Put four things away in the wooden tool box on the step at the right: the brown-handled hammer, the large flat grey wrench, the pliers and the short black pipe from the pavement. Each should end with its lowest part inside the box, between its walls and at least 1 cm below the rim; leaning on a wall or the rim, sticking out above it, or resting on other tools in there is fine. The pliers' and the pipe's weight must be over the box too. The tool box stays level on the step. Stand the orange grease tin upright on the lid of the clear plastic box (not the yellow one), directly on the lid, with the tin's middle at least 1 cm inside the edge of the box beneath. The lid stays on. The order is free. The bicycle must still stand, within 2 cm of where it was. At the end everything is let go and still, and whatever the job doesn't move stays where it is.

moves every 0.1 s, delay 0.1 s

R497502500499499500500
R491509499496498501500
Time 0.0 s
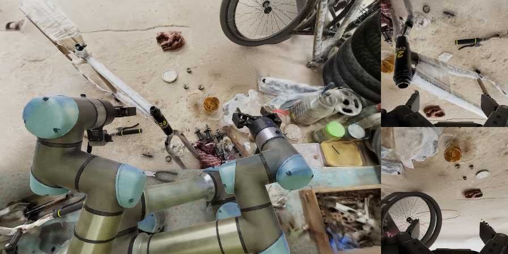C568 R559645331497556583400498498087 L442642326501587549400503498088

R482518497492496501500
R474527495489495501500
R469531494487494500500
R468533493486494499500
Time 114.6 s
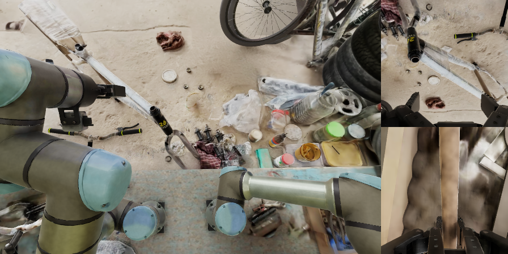C568 R747729223499600500476500597023 L442615326501587549400503498088

R500502500
R500502501
hold
hold
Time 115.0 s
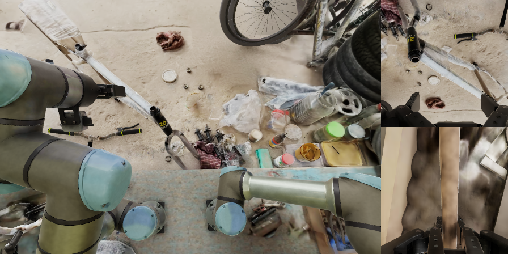C568 R747730223499600500476500597023 L442615326501587549400503498088

hold
hold
R500500500500500499535
R500500500500500499535
R500499500500500500535
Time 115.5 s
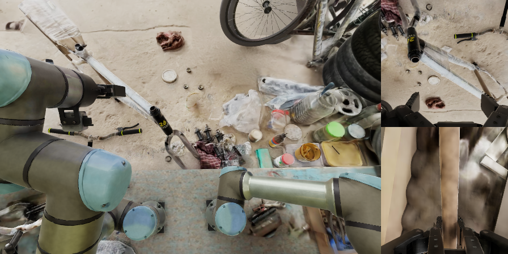C568 R747731223500600500476500597027 L442615326501587549400503498088

R500495500500500500527
R500491500500500500515
R499489500
R500483500
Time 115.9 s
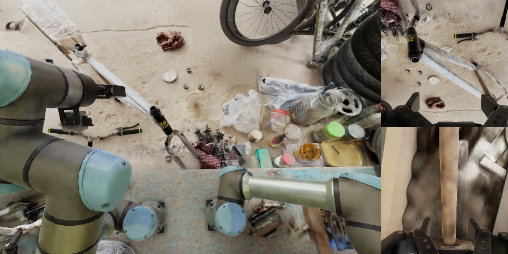C568 R747729223500600500476500597058 L442615326501587549400503498088

R500481500
R500482500
R500482500
R501485500
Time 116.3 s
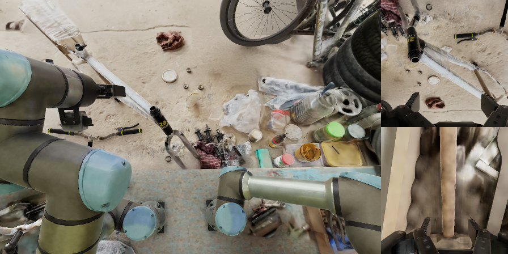C568 R747723223500600500476500597058 L442615326501587549400503498088

R500485500
R500485500
R500482500
R501482500
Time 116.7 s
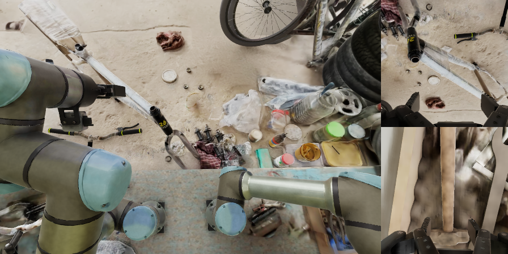C568 R747718223500600500476500597058 L442615326501587549400503498088

R500482500
R500482500
R500485500
R500485500
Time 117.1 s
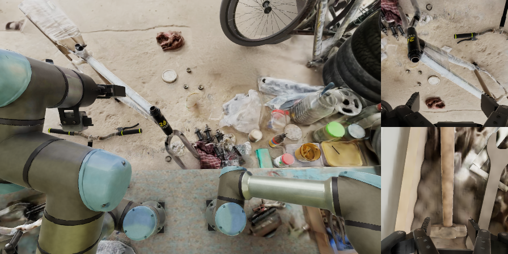C568 R747712223500600500476500597058 L442615326501587549400503498088

R500484500
R500482500
R500482500
R500482500
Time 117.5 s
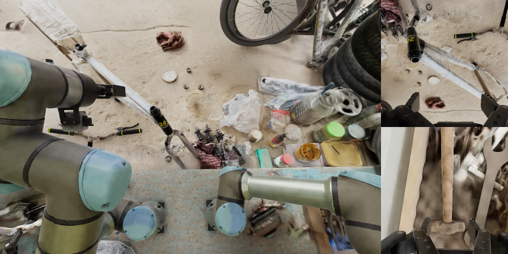C568 R747706223500600500476500597058 L442615326501587549400503498088

R500482500
R501485500
R500491500
R500496500
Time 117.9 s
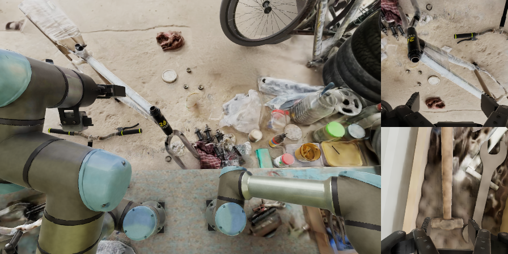C568 R747701223500600500476500597058 L442615326501587549400503498088

hold
hold
hold
hold
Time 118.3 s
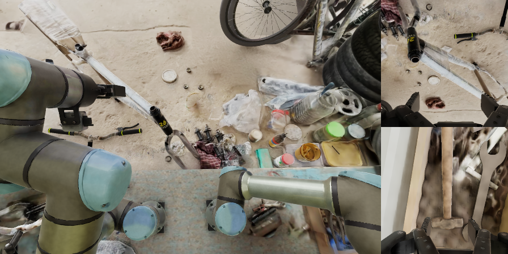C568 R747700223500600500476500597058 L442615326501587549400503498088

hold
hold
hold
hold
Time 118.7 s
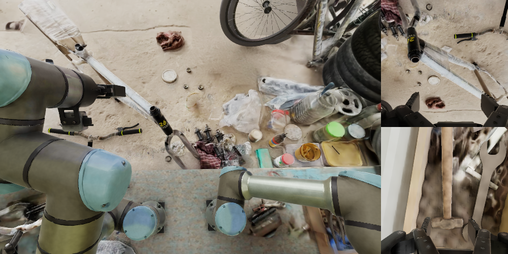C568 R747700223500600500476500597058 L442615326501587549400503498088

hold
hold
hold
hold
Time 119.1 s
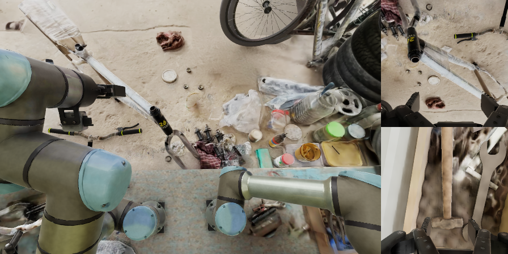C568 R747700223500600500476500597058 L442615326501587549400503498088

done
